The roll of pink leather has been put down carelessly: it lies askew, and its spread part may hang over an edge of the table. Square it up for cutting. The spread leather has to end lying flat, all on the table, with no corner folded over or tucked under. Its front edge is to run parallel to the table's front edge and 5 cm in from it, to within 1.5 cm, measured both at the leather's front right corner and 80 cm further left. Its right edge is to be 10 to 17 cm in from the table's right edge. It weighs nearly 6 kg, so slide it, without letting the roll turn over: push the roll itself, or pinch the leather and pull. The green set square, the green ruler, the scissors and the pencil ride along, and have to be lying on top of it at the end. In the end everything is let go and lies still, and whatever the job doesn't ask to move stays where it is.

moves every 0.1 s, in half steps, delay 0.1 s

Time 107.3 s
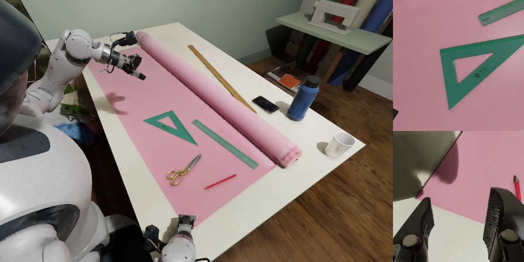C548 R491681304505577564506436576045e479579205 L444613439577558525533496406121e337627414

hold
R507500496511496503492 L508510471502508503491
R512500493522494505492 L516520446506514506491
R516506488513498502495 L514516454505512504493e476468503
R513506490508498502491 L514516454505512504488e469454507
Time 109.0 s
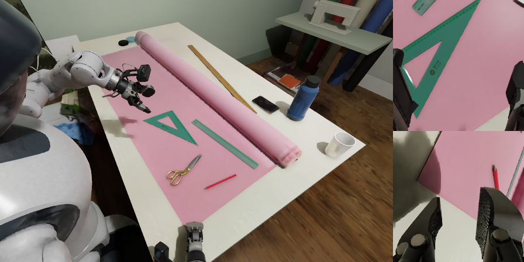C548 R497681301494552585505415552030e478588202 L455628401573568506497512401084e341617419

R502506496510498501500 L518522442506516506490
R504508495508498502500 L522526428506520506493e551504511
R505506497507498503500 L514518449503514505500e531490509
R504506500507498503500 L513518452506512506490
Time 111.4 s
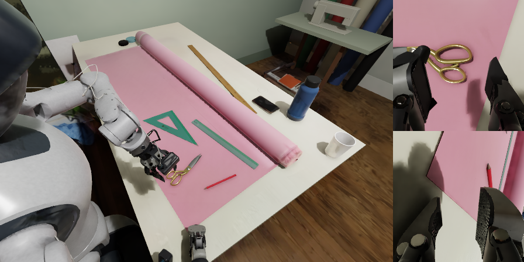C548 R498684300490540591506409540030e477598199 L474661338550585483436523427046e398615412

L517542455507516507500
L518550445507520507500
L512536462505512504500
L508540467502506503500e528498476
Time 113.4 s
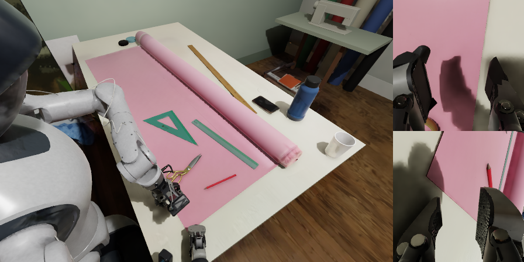C548 R498684300490540591506409540030e477598199 L481684320543588482426523437046e414619398

hold
L503504501
L504506502
L504506502
L503506501
L500506500
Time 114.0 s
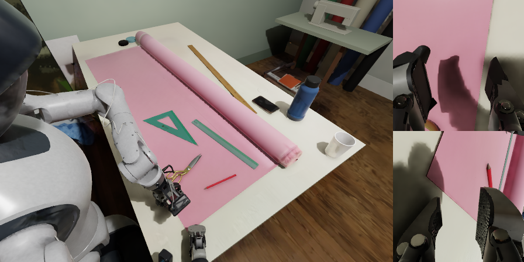C548 R498684300490540591506409540030e477598199 L482685320543588482426523437046e414620398

L499506498
L499504498
L500504500
hold
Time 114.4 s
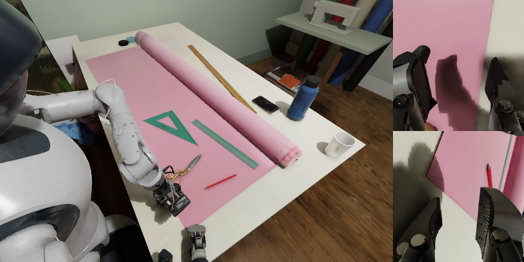C548 R498684300490540591506409540030e477598199 L482686320543588482426523437046e414620397

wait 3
L501502502
L502504503
L505504504
L506502506
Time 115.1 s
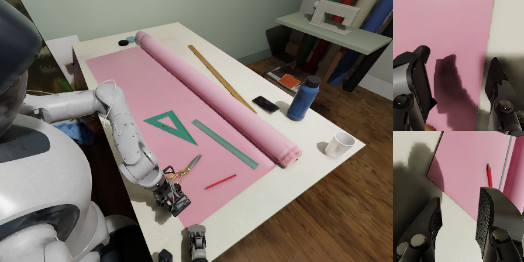C548 R498684300490540591506409540030e477598199 L482687320543588482426523437046e414620397

L509500506
L509500506
L510498508
L512498509
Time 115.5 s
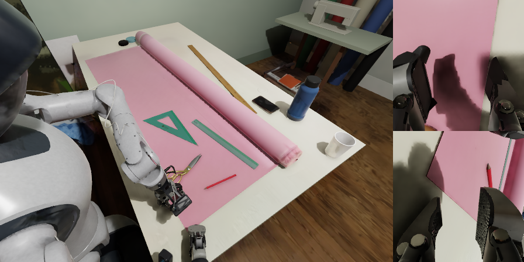C548 R498684300490540591506409540030e477598199 L483687320542589481425523438046e414620397

L515498512
L517496513
L516496514
L515496512
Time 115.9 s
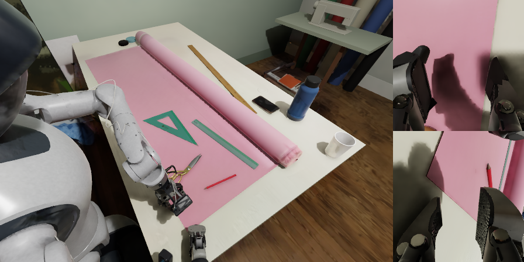C548 R498684300490540591506409540030e477598199 L483687320541589480424522438046e414620397

L515496512
L515496512
L515496512
L515496512
L515496512
L515496512
L515496512
L515496512
L515496512
L515496512
L515496512
L515494512
L515492512
L515490512
L515488512
L515486512
L515484512
L515484512
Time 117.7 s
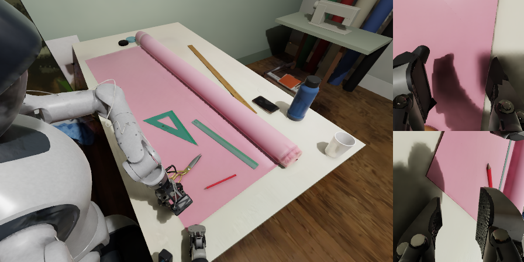C548 R498684300490540591506409540030e477598199 L483687320541589480424521438046e414620397

L515484512
L515486512
L515490512
L515490512
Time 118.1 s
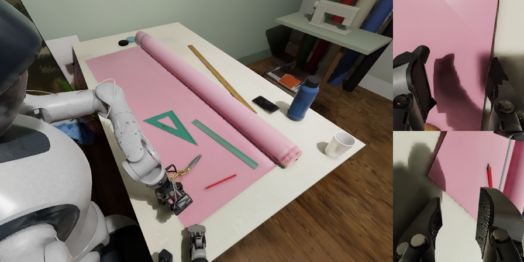C548 R498684300490540591506409540030e477599198 L483686321541589481424522438047e414619397

L515490512
L515490512
L515490512
L515490512
L515490512
L515490512
L515490512
L515490512
L515490512
L515490512
R524500513 L515490512
R546500528 L515490512
R542494526 L515490512
R535494526 L515488512
R531500523 L515488512
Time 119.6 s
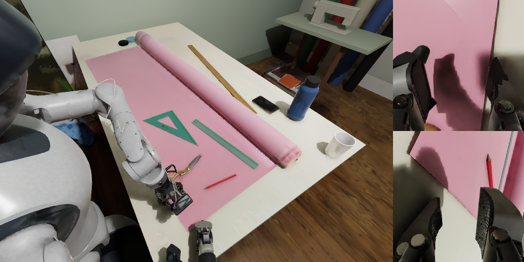C548 R503684303489540591507409541030e475606197 L483686321541589481424522438047e414619397

R535496526 L515488512
R530496522 L515490512
R525496518 L515490512
R518498515 L515490512
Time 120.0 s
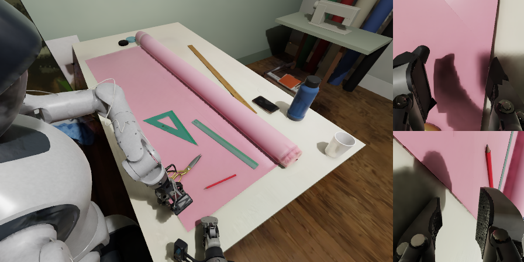C548 R509684307489540591507409541030e472618197 L483685321541589481424522438047e414619397

R513500510 L515488512
R511500510 L515488512
R509502511 L515488512
R508502509 L515488512
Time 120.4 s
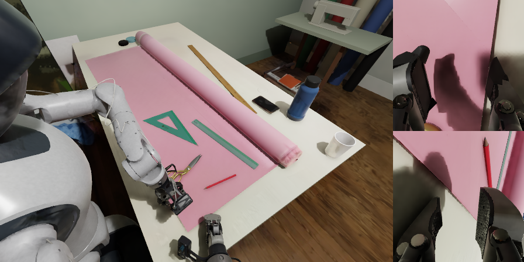C548 R512684309490540591506409540030e472623198 L483685321541589481424522438047e414619397

R507502507 L515488512
R503504505 L515486512
R500506504 L515484512
R499506503 L515486512
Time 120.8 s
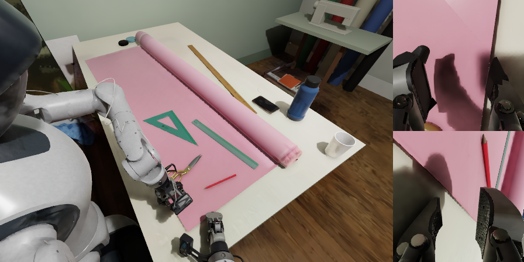C548 R513684311490539591506408540030e472626199 L483684321541589481424522438047e414619397

R498506501 L515490512
R497506499 L515490512
R498506497 L515490512
R496506498 L515490512
R497506499 L515490512
R499506498 L515490512
R498506497 L515490512
R498506497 L515490512
R498506497 L515490512
R498506497 L515490512
R498506497 L515490512
R499506498 L515490512
R497504507 L515490512
R497502514 L515490512
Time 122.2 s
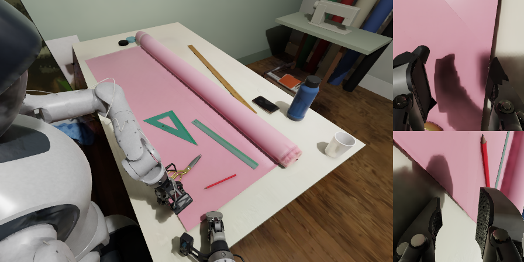C548 R513684312490539592506408540030e472627200 L483684321541589481424522438047e414619398

R495500519 L515490512
R494498520 L515490512
R493498523 L515490512
R494496525 L515490512
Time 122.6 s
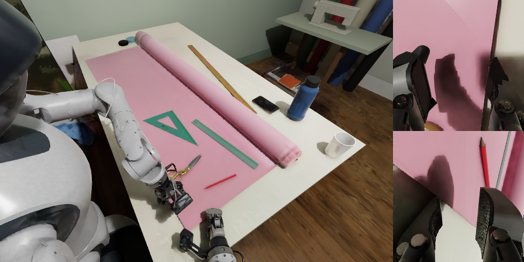C548 R513684315490540591506409541030e472629201 L483684321541589481424522438047e414619398

R482490520502498499500 L505492504
R470486516501496497500 L490496495
R460480503501496494500 L477474497494496499500
R459476495501496494500 L480448513490490499500
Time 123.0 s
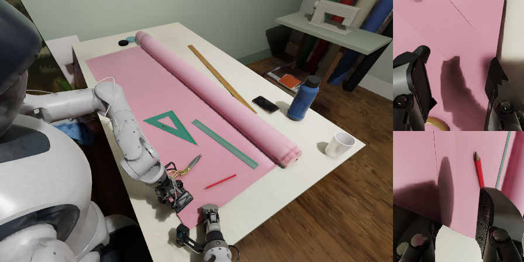C548 R509683318490540591505409541030e472629201 L483682321544588482427523436046e413618399

R465484489 L485434528489486497519
R477490489500498496500 L487434536489484497519
R482492490 L485438540489484497512
R487490494 L489456528492490498500
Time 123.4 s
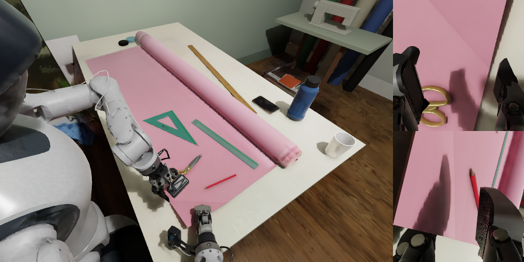C548 R503682316489540591502409541030e472622198 L480670327547586480434519427062e408616405

R495496496500498500484 L490460534492490498520
R500502496502498499484 L488456545491488496520
R501504494502500499490 L488450557489484497513
R501504497 L491466539492490498500
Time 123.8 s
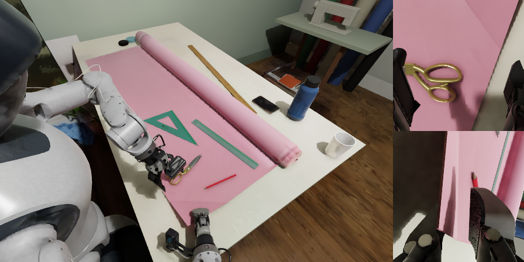C548 R501682315489540591502409541015e472620197 L478661335550584478441515421081e400614411

R501502497500500500485 L493468542492490498520
R502502499501500497485 L489466551489488497520
R502504499502500499494 L489462563489484497513
R501504497 L489474544492490498500
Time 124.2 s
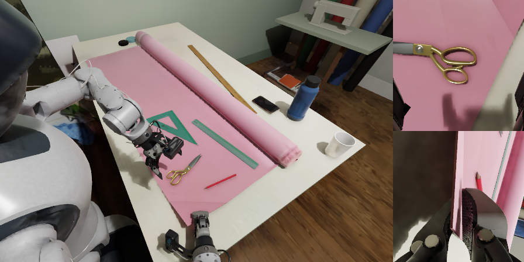C548 R501683314489540591502409541003e472620197 L476654345554581477448511415100e391612417

L492476545492490498520
L490476553490488499520
L492474556492486498513
L493478546492488498500
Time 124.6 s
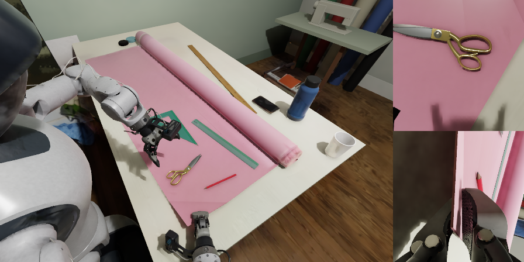C548 R501684314489540591502408540003e472620197 L475649356557579477456506411119e382611421

L494488525494494499500
L494494520496496500500
L494494518496496500500
L496492524494494499500
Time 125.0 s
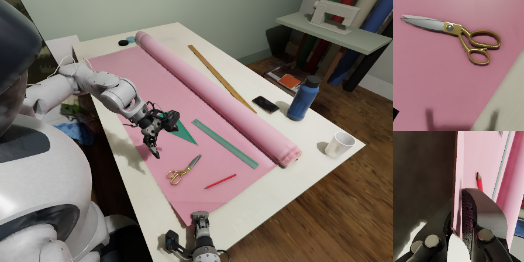C548 R501684314489540591502408540003e472620197 L474646362559578477460503408120e376611422

L497494518
L495496515497498499500
L497496511
L497498511498498501500
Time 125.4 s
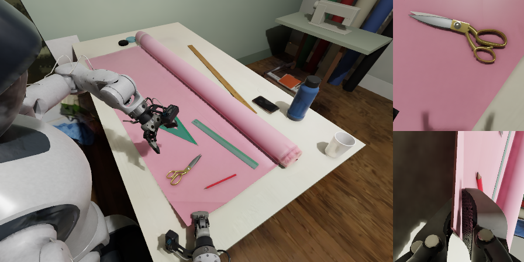C548 R501684314489540591502408540003e472620197 L474645366560577477463502407120e372611423

L496498509498496501500
L496496509497496499500
L497498507
hold
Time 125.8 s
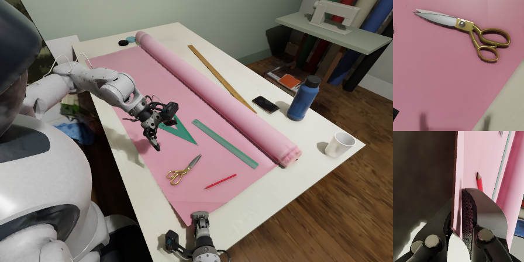C548 R501684314489540591502408540003e472620197 L473644368561576478465501406120e371610423

hold
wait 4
R496500498
R492500495
R484500493
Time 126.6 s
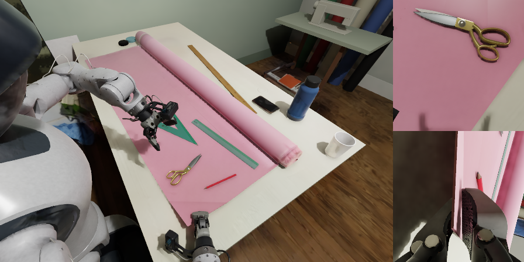C548 R501684314490539591502408540003e472620197 L473644368561576477465500406120e370610423

R476500491
R467502488497498499497
R461504486
R458506486
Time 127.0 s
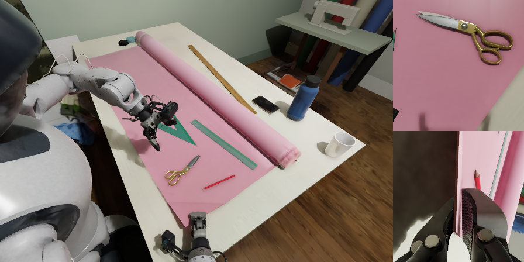C548 R499683313492539592502408539003e473614197 L473644368561576477465500406120e370610423

R457506487497498502497
R456506485
R454506486
R452508487497496502497
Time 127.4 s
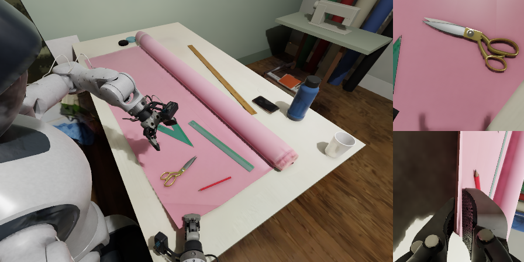C548 R494683311494539592502408539003e475607197 L473644368561576477465500406120e370610423

R452506487
R450506488498498504497
R450506488
R460504492498496504497
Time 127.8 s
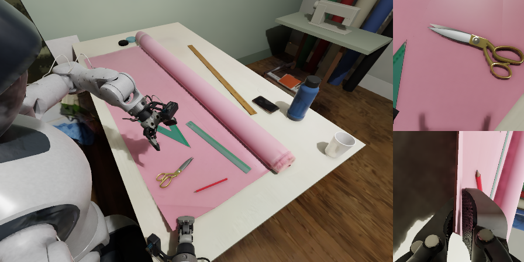C548 R489683309496540592503408540003e477601198 L473644368561576477465500406120e370610423

R463504492499494503497
R463504492
R463504492498494504497
R466504495498496504497
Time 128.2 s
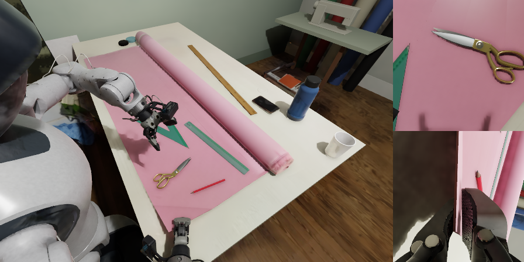C548 R485683308497539592503408539003e477599199 L473644368561576477465500406120e370610423

R468504494
R465504493499494503497
R464504494498494504497
R466502495498494504498
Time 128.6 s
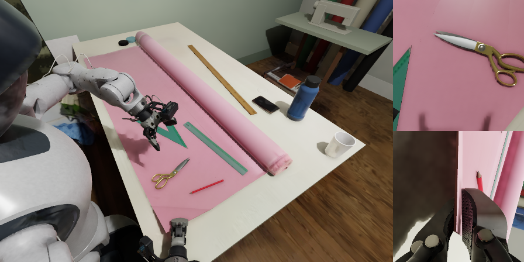C548 R484683308497539592503408540003e478598199 L473644368561576477465500406120e370610423

R469502496499494503497
R472502496499494503498
R475504497498494504498
R477502497498494504498
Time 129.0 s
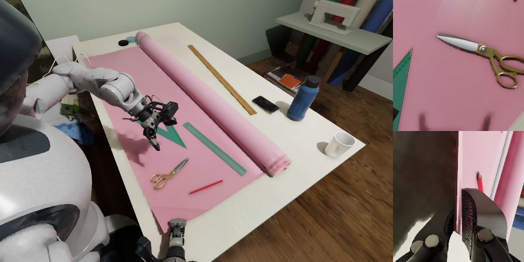C548 R482683307498540592503408540003e478597200 L473644368561576477465500406120e370610423

R477502497499494503498
R478502499499494503498
R478502499499494503498
R478502499499496503498
R478502499499496503498
R478502499499494503498
R480502498499494503498
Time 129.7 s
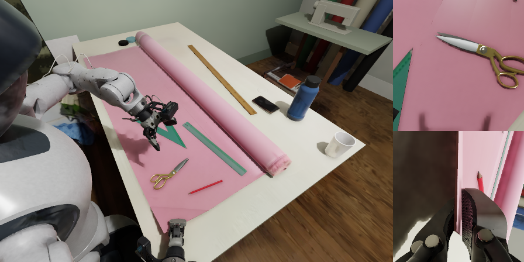C548 R482684307498540592503408540003e478597200 L473644368561576477465500406120e370610423

R480502498499494503498
R478502499499494503498
R476502499499494503498
R470502497499494503498
R470502497499494503498
R473502498499494506498
R480500498499496503498
